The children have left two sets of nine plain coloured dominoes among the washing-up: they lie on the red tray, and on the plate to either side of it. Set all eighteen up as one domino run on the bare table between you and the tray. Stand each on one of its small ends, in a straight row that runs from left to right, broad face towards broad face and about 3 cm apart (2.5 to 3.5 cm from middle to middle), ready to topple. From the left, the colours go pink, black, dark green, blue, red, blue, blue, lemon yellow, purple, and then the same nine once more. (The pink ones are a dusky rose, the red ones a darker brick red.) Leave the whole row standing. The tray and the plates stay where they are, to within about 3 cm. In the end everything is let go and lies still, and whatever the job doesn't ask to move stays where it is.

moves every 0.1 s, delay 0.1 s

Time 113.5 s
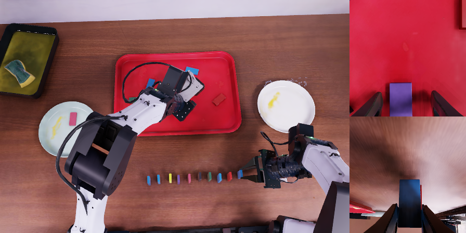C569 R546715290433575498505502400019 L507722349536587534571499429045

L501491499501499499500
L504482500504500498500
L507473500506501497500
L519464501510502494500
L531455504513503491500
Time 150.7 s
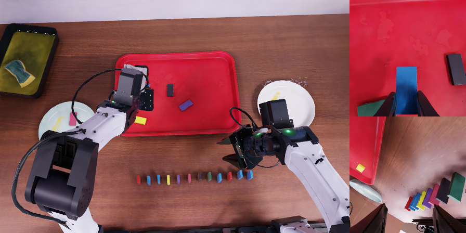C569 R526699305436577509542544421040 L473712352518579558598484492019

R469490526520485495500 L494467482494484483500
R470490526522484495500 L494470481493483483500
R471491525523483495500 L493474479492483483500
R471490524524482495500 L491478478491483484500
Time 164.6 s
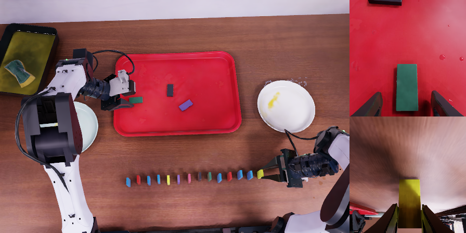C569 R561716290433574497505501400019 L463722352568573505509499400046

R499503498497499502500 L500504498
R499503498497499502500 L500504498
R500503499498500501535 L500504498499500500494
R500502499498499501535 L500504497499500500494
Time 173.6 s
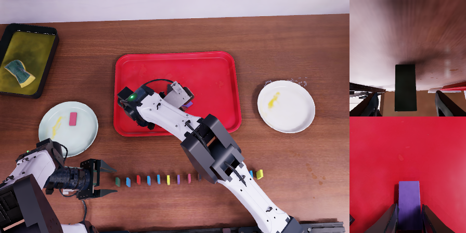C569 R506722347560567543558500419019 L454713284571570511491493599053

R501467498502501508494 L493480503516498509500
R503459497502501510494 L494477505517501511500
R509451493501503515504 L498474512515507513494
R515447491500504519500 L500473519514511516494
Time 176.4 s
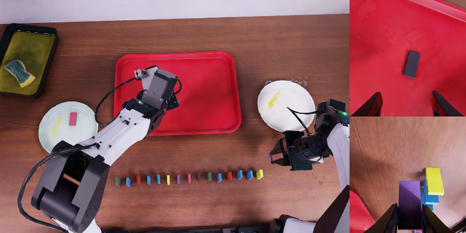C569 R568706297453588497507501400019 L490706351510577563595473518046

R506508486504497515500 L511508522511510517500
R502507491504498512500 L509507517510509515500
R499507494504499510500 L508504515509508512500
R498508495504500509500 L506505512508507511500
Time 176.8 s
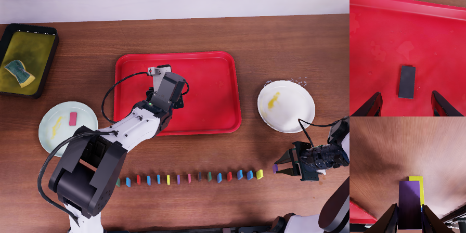C569 R570710292441581495507499400019 L493710357507571570599484506046

R499507497504500508500 L505506508506506510500
R499502500504500505500 L504504504504504508500
R499501501505501504500 L503505502503503507500
R499502502505501503500 L503507502503502506500
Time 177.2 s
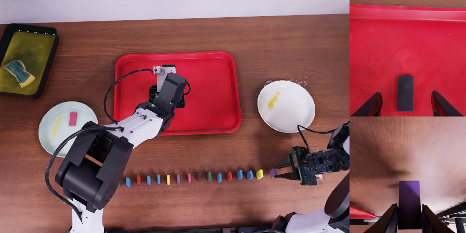C569 R570713290437577495507499400019 L494712359506568573600490500046

R498503502504501503500 L503510501503502505500
R497504502503501503500 L502512499502502505500
R498502502503502503500 L501512497502502505500
R498500502503502502500 L500511495500501505500
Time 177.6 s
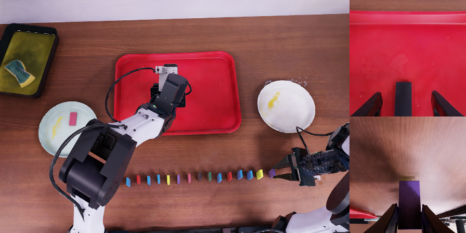C569 R569716290435576495507499400019 L494713361507566575600491499046

R499498502504501502500 L500510494499501505500
R499497502504501501500 L500507495500501504500
R499496502504501501500 L500507495500501504500
R500496502504501501500 L500507495499500504500
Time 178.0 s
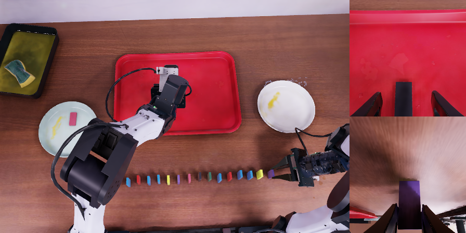C569 R569716290435576495507499400019 L494714360507566575600493498046

R500496503504501501500 L500507495499500503500
R500496503503501501500 L500506496
R500497502 L499505497
R501497502 L499502499
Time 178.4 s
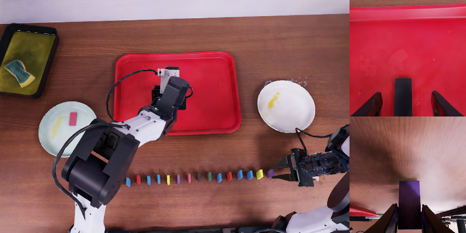C569 R569716291434575497506501400019 L494715359505567574600495498046

R501498501
hold
hold
hold
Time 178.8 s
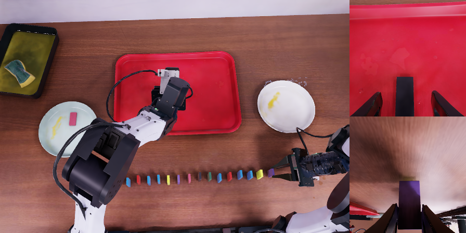C569 R569715291434575498506502400019 L494716359505567574600496498046

hold
R501500500 L500508498499500501500
R502501501 L499516497497500502500
R501502500498501501500 L498520496496500503500
R500504499497500502500 L498519496497500502500
R499505498496500503500 L498511498
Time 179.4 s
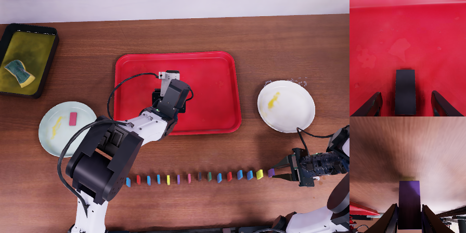C569 R569715291434575498506502400019 L494721358503570572600498498046

R498507497495500503500 L499506499
R499506498496500503500 L499504499
R499504499497500502500 L499504499
R500504499 L499504499499500501494
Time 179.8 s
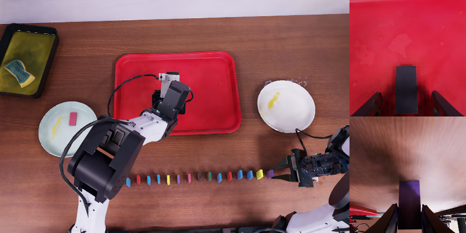C569 R569716290432573496505500400019 L494721358503569572600498498046

R500503500 L499504499498500501494
R500503500498500501535 L499504499499500500488
R500503499498500501535 L500504499499501500488
R500502500498500501519 L501503499499501500488
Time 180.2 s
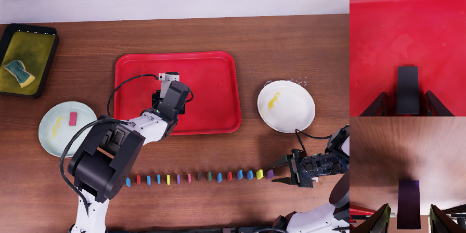C569 R568717290432573495505499400053 L493721358502569572600499498030

L501502499499501499488
R502499501501501499500 L503491501501501498488
R504496502502501498500 L504480503503501496488
R505493502505502496500 L503474502504501496489
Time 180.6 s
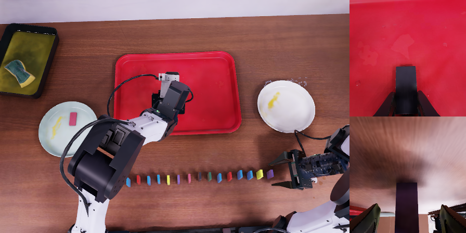C569 R568717290431572495505498400053 L493721358501569573600499499019

R507490503507503495500 L503469501505501495494
R508486502508504493500 L499460497502497492494
R508486500507504494500 L496452494500494489494
R508484498506504495500 L492444491498489484504
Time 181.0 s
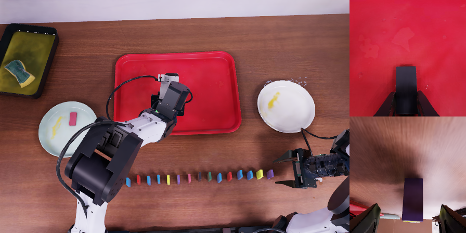C569 R572714292436577504501506400053 L492720354502573568600499499019

R508483497504503495500 L489442489497485480500
R511480498505502494500 L485446487495483477500
R515477500506502493500 L482449487495481476500
R521475503507502491500 L481454485495480476500
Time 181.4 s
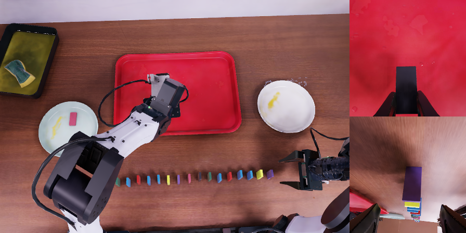C569 R575707290438578510495510401053 L486710344503583556598486516019

R523474504507502490500 L482458483495480476500
R522476503506501490500 L481464480494481477500
R521479501505501490500 L478471476492481477500
R518484500504500492500 L478476474491481478500
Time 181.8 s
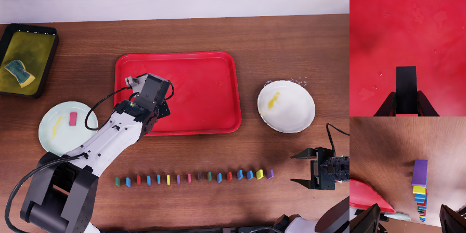C569 R580700291443580517492515401053 L478704336508588546589473537019

R516488500503499493500 L479478473490481478500
R512492500502498494500 L480479473490482479500
R509495500501498495500 L480480473491482479500
R506497499501498496500 L481482472491482480500
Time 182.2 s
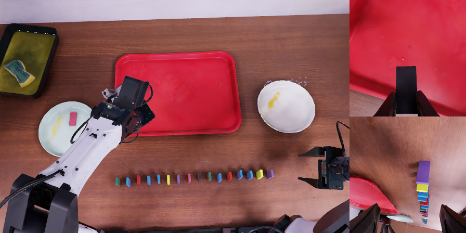C569 R582698292445581518492517402053 L470702325515593533575467557019

R505497499500499496500 L481484471490482480500
R505497499500499496500 L482485471490483480500
R505497499500499496500 L482487472491483480500
R504498499500499497500 L483488472491483480500
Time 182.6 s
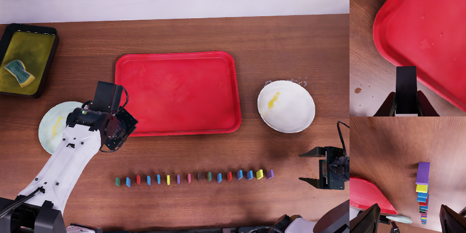C569 R583698291446582518493517402053 L462702314526594521558467575019

R502498500 L483489471491483481500
R501498500 L484490471490484481500
L485491471491484481500
L485493472492484481500
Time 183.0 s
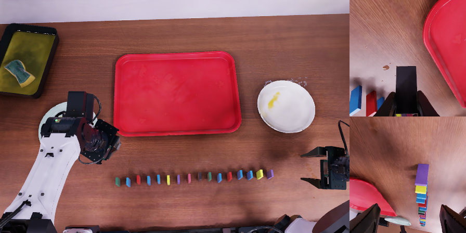C569 R584697291447583518494517402053 L454702303538592511536474589019

L485494472492485482500
L486497472493486482500
L487499474494486483500
L490505475494487484500
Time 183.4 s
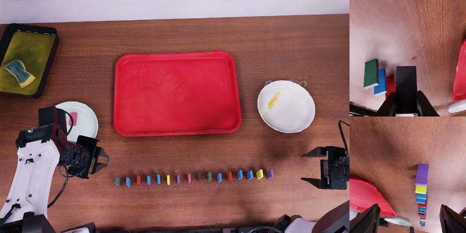C569 R584697291447583518494517402053 L449704293550586506517483597019

L493508479495489486500
L496508484497492488500
L499508490498493490500
L501508494499493492500
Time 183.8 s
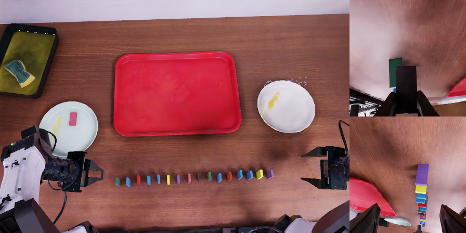C569 R584697291447583518494517402053 L446708286561579505504491600019

L502508496498493493500
L500506498499494494500
L500505501500495496500
L500505503502496497500
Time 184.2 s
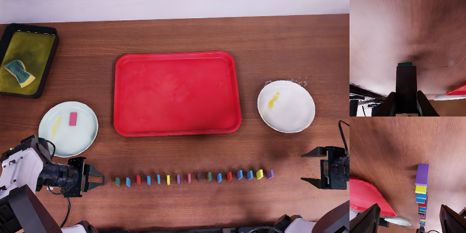C569 R584697291447583518494517402053 L447712283566575504499496600019

L501505503502496498500
L501505502501495497500
L501504503501495498500
L500501503501496498500
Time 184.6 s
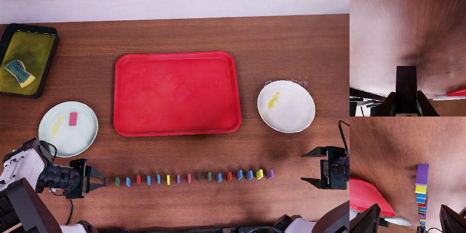C569 R584697291447583518494517402053 L448715283567574504498497600019

L499498504501496499500
L499497504501496499500
L499497504502496499500
L499497504502497499500
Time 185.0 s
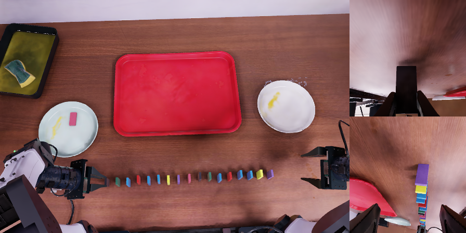C569 R584697291447583518494517402053 L448715283567574504497497600019

L499497504502497500500
L498497504502497500500
L499498503
L499498502
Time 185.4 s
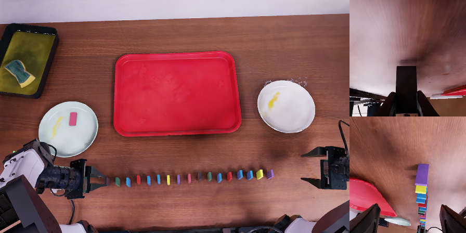C569 R584697291447583518494517402053 L448715283568573506495497600019

L499498501
L499498501
hold
hold
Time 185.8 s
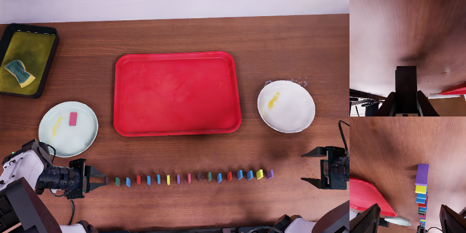C569 R584697291447583518494517402053 L448714284567573507494496600019

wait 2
L500502499498500499500
L500504498496500498500
L501505497495500497500
L501506497495500497500
L501504498496500498500
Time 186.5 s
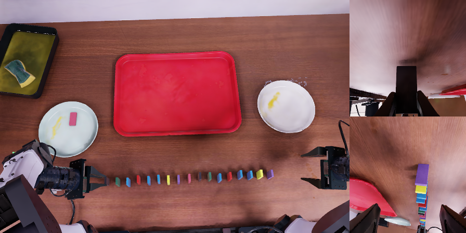C569 R584697291447583518494517402053 L448715283569572506494498600019

L501503498497500499500
L500503499
L500503499
L500503499498500499535
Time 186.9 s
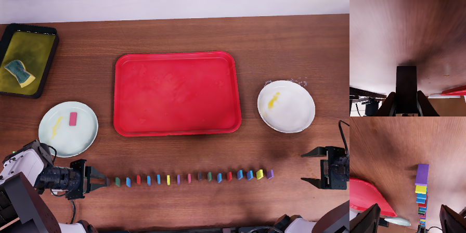C569 R584697291447583518494517402053 L448715283569572505493499600019

L500503499498500499535
L500502499498500499519
hold
L497497501502499502500
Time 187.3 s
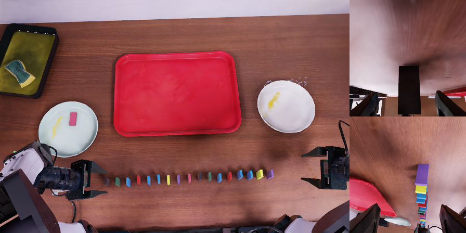C569 R584697291447583518494517402053 L448716282570571504493501600053

L494493502506498504500
L490488505510497507500
L488485506513497510500
L487485506513504512500
